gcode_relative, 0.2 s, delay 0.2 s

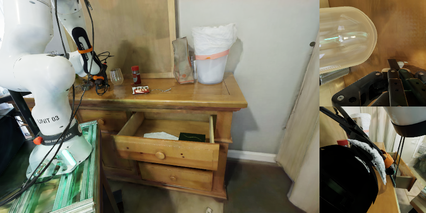R 181 587 16, 48 50 -71, -50 -51 -70, 0. Camera 215 -570 368, 25 85 -46, 94 -33 -10

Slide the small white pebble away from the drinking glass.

G91 G1 X-5.8 Y-6.1 Z-0.3 A-1.6 B1.5 C0.0 S0.0
